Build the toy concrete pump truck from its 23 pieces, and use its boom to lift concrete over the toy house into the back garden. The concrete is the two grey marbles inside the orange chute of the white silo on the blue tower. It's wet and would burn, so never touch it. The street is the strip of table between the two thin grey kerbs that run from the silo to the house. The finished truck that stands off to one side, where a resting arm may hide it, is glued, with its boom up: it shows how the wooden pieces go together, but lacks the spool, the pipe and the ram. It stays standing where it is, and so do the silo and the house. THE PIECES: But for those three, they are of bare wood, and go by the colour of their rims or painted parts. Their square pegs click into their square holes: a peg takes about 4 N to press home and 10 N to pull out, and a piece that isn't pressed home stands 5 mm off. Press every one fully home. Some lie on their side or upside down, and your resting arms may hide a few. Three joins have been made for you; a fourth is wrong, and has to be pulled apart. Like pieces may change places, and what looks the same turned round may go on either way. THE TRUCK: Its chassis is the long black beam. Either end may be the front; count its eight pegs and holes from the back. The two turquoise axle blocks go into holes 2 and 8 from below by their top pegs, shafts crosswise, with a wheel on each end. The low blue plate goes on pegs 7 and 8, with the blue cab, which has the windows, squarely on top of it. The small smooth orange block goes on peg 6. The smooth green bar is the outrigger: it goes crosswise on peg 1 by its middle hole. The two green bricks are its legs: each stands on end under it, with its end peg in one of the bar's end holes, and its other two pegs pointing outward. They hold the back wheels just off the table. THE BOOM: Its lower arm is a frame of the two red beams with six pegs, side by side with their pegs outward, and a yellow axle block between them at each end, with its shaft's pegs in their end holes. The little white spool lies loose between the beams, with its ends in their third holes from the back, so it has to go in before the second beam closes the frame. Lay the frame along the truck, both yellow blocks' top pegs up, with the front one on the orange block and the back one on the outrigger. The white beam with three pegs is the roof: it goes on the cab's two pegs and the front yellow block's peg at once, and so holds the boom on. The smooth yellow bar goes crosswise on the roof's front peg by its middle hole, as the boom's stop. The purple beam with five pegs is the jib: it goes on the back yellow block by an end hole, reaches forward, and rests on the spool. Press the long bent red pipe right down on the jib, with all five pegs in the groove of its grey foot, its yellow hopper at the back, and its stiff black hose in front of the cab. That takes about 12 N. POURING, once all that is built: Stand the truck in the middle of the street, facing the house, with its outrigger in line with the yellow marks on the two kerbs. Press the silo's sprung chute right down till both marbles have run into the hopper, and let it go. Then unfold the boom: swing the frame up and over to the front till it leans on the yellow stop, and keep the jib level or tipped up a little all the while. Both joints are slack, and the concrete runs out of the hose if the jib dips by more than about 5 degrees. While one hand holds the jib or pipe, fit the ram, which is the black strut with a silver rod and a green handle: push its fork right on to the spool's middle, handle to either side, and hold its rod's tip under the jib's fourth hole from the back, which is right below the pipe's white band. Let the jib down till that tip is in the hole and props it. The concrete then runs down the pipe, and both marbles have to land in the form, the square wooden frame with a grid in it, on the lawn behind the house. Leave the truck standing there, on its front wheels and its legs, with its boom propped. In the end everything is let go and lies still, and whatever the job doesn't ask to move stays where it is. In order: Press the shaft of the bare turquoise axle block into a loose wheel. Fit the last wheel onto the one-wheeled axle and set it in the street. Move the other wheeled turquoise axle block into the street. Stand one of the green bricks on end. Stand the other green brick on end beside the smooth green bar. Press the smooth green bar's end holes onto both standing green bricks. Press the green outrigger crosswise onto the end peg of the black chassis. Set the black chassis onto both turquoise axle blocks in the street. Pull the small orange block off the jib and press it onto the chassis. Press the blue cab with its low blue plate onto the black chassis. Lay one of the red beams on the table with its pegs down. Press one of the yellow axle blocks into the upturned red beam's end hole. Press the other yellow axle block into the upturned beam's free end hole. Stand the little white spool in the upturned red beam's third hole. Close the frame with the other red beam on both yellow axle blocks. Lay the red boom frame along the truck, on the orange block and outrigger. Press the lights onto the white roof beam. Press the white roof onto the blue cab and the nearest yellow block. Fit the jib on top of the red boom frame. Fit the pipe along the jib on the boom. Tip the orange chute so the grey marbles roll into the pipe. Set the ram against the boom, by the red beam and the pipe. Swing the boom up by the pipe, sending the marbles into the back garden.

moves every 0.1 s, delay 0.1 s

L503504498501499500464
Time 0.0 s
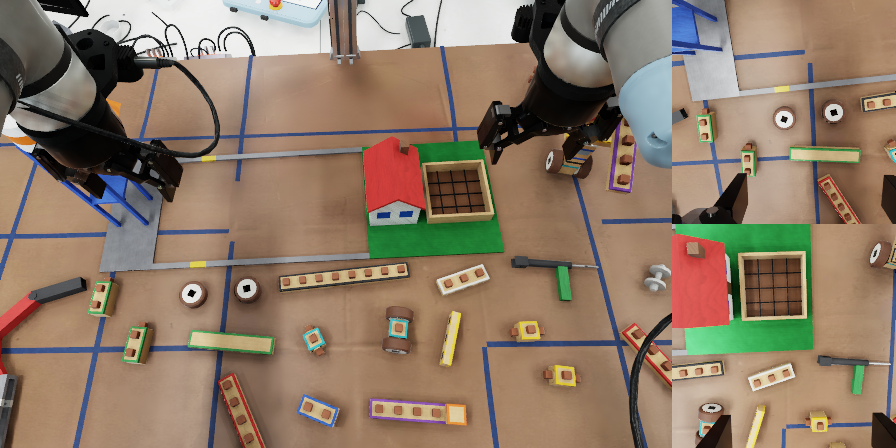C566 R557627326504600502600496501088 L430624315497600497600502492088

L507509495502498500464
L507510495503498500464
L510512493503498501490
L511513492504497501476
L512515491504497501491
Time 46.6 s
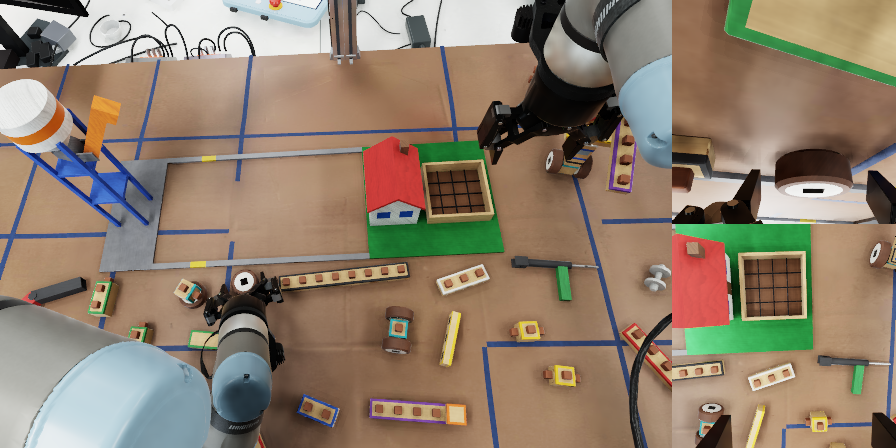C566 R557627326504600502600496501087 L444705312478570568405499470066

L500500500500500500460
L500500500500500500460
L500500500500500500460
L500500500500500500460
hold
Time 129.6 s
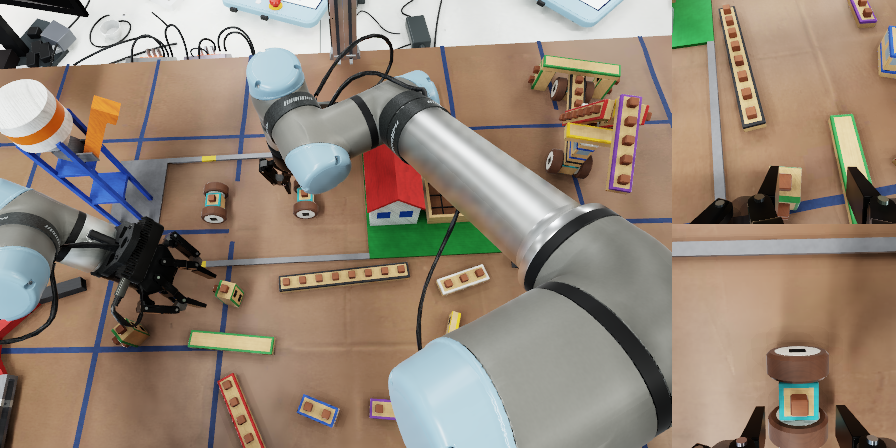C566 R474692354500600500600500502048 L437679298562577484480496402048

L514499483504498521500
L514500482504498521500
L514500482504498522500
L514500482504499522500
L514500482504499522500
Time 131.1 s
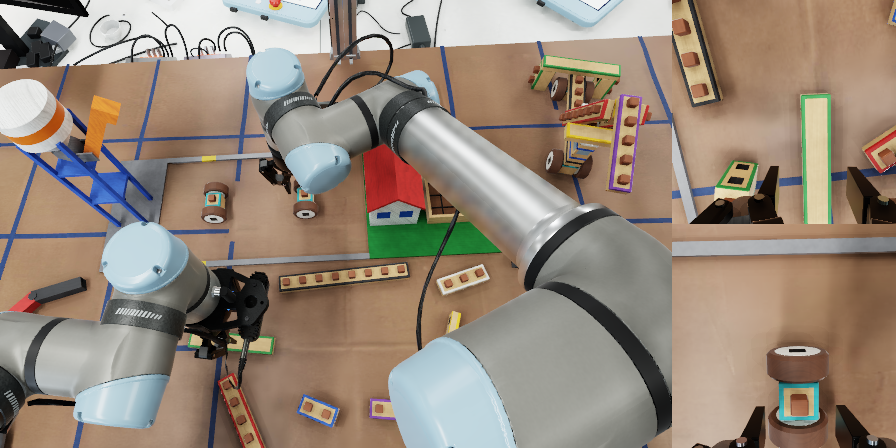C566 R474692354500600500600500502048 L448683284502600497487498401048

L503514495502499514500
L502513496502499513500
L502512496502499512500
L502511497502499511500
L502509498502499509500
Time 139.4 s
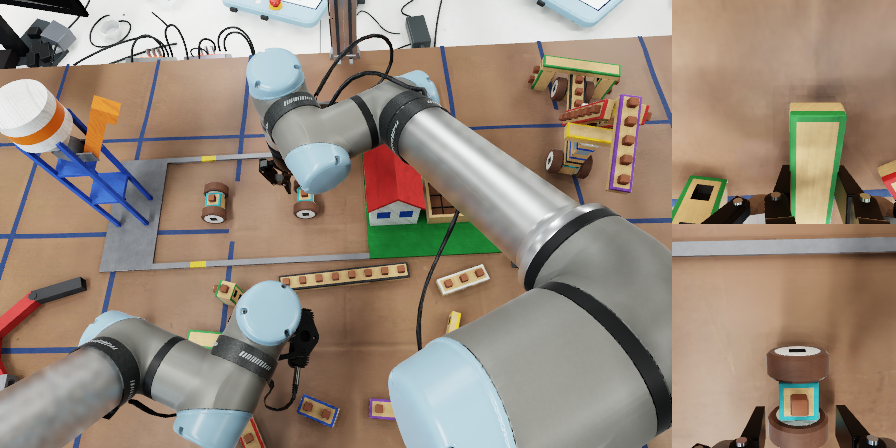C566 R474692354500600500600500502048 L445702281466594504489500401031

L484481506500523500490
L481486506500528500490
L484490505501523500490
L483492505501524500490
L483492505501525500490
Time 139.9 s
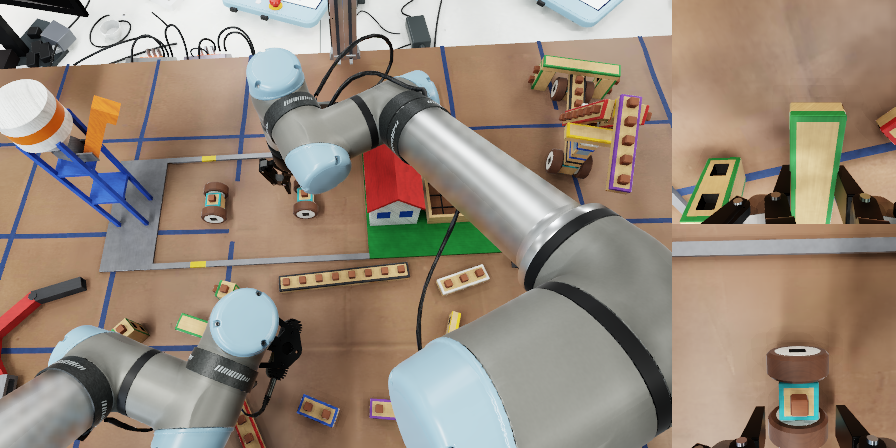C566 R474692354500600500600500502048 L441697283468594511467499406031

L486494504501520500490
L485493505500523500490
L484493505500525500490
L487494504500520500490
L485494505501522500490
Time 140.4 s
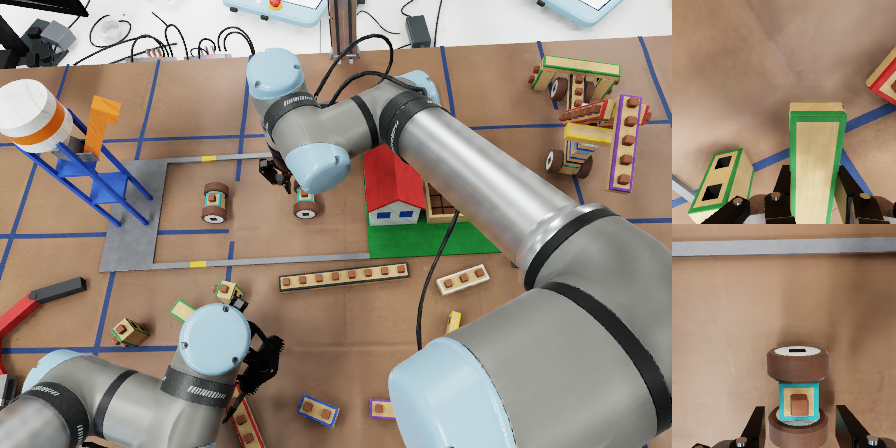C566 R474692354500600500600500502048 L436695284471594518446500416031

L484493505501524500490
L487494504501520500490
L485494505501523500490
L483493505500525500490
L486494504500520500490
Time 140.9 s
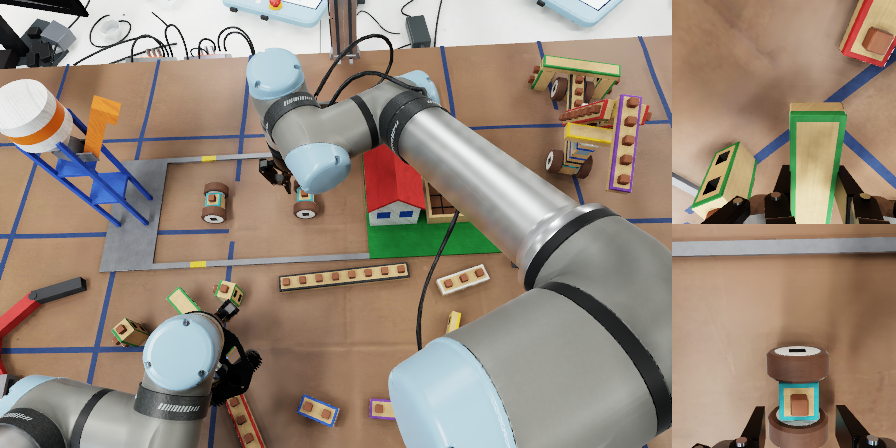C566 R474692354500600500600500502048 L432694285476594524428500430031

L485494505500523500490
L484493505501524500490
L487494504501520500490
L485494504501522501490
L484493505501525501490
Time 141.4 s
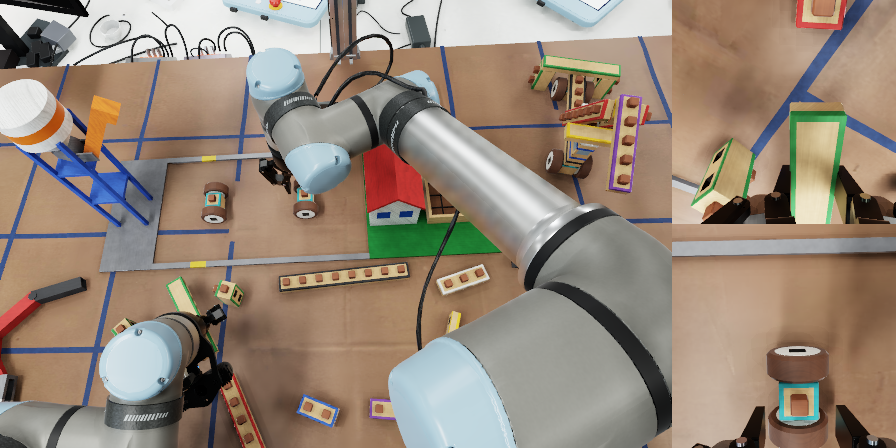C566 R474692354500600500600500502048 L427692287483594529414500449031

L487494504501520501490
L485494505501523500490
L484493505500524500490
L487494504500520500490
L485494504500522500490
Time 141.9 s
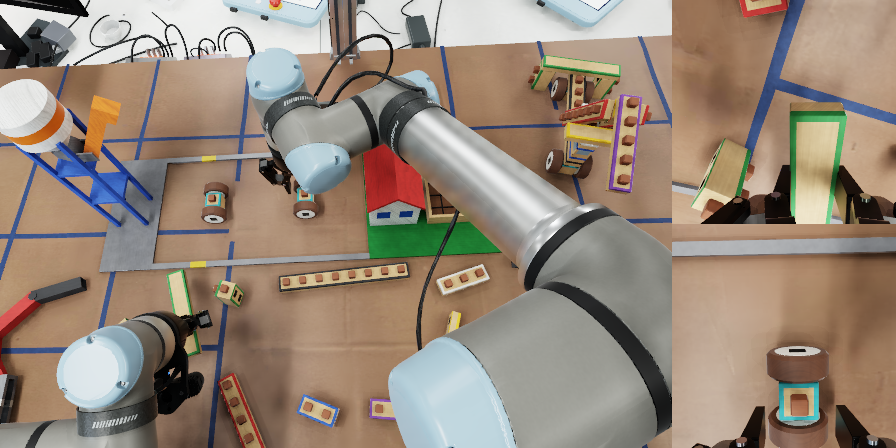C566 R474692354500600500600500502048 L423691288490594533404500470031

L484493504501525500490
L487495503501520500490
L485494504501523500490
L484494504501524501490
L487495504500520501490
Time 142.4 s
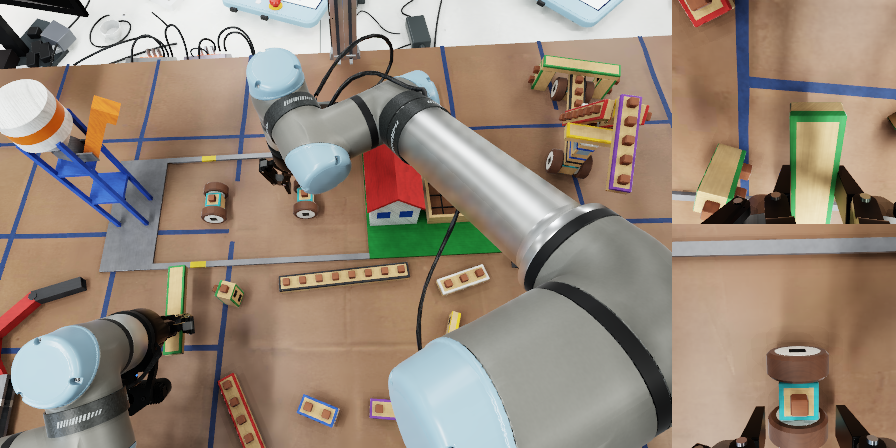C566 R474692354500600500600500502048 L418689289498594534400500493031

L485494504500522501490
L484493504500524500490
L486493505501520500490
L485493505501521500490
L485493505501521500490
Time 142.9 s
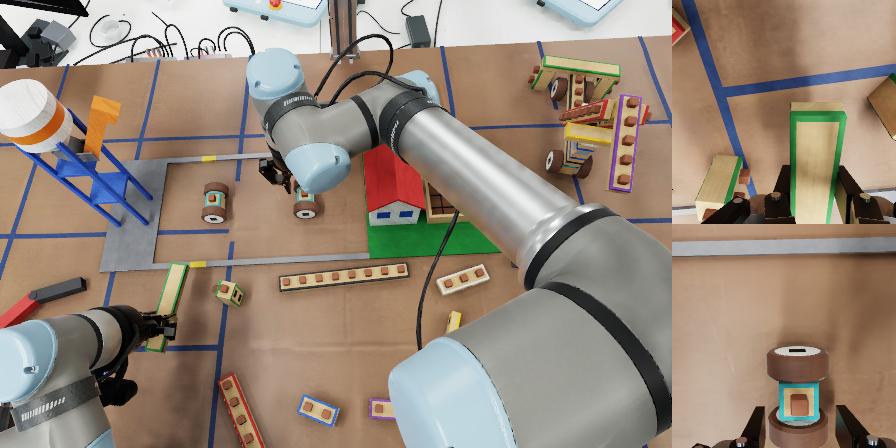C566 R474692354500600500600500502048 L414688290506594533401500516031

L486493504501520500490
L486493504501520500490
L486493504501520500490
L487494504501519501490
L488494504501517501490
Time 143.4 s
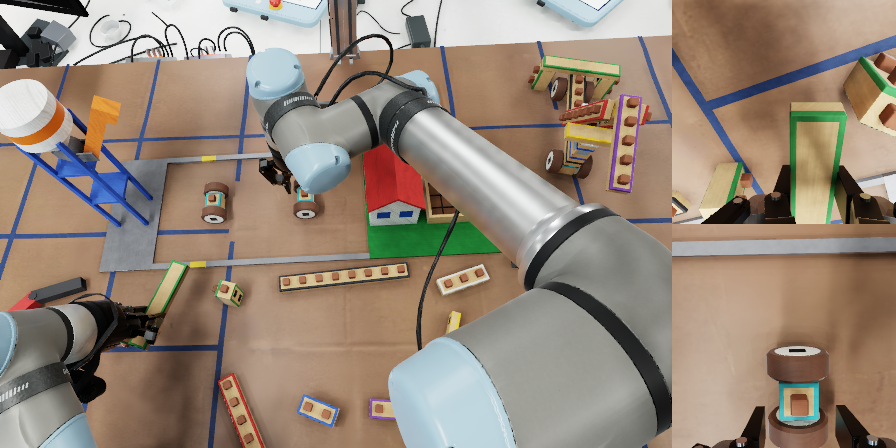C566 R474692354500600500600500502048 L410686291513594532407500536031

L489495504501516501490
L490495503500514500490
L491496503500513500490
L491496503500512500490
L492496503500511500490
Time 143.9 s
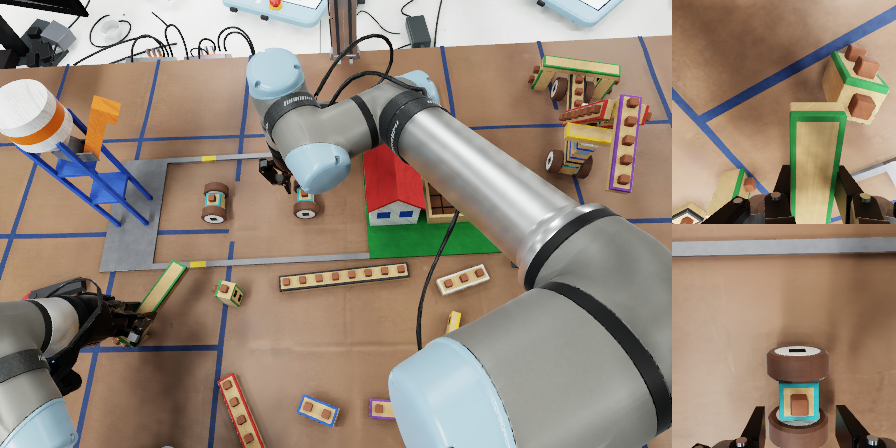C566 R474692354500600500600500502048 L407685292517594529414500551031

L493496503501510500490
L494497502501508501490
L495497502501507501490
L495497502500507501490
L495497502500506500490
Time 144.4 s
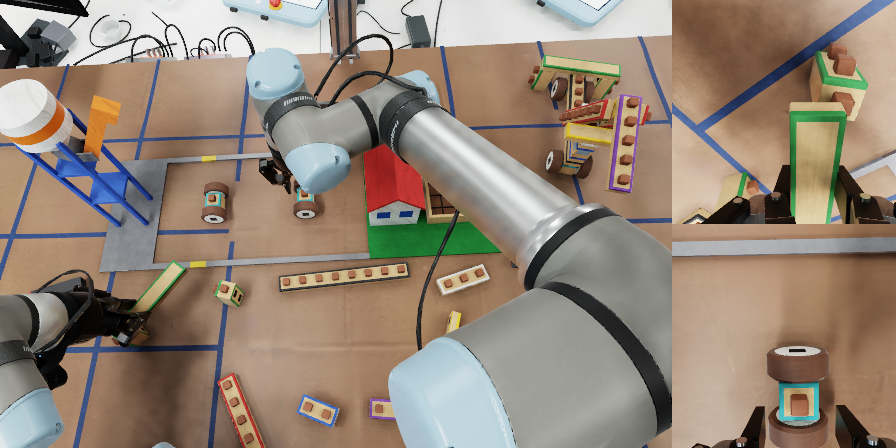C566 R474692354500600500600500502048 L405684293520594528419500559031

L495498502500506500490
L495498502500506500490
L496498502500506500490
L496498502500506500490
L496497501501506500490
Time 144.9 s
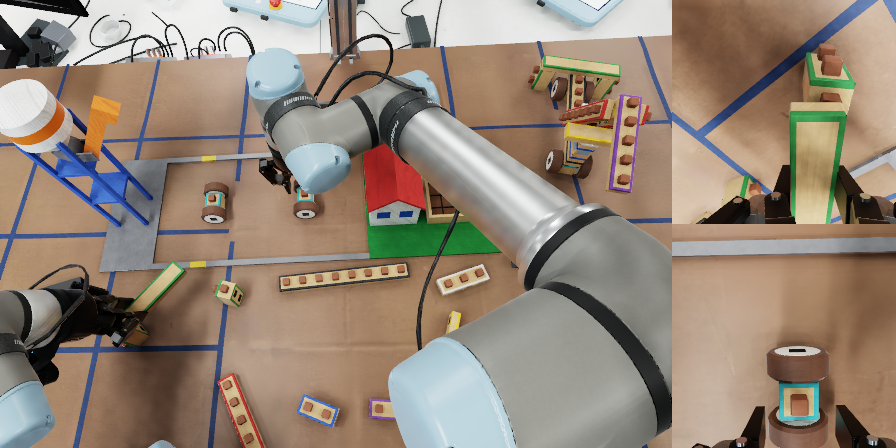C566 R474692354500600500600500502048 L404684293522594526423500564031

L496497501501506501490
L496497501501505501490
L496498502501505501490
L496498502500505500490
L496498502500505500490
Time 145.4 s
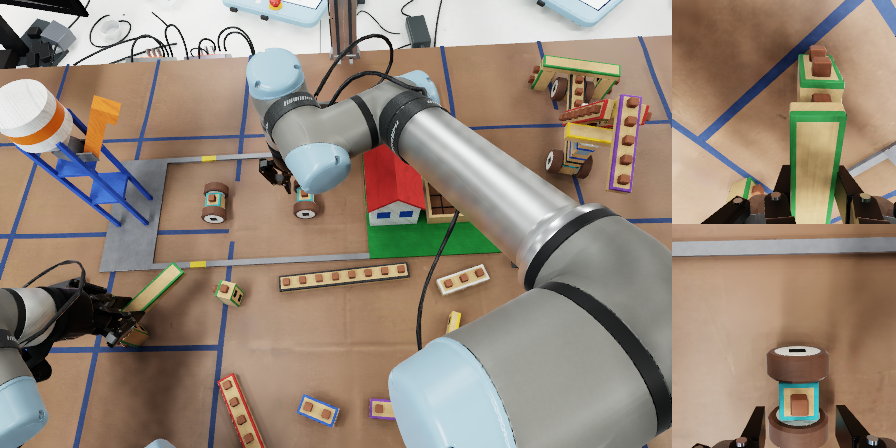C566 R474692354500600500600500502048 L403684293523594525426500568031

L497498502500504500490
L497498501500503500490
L498498501
L499499501
hold
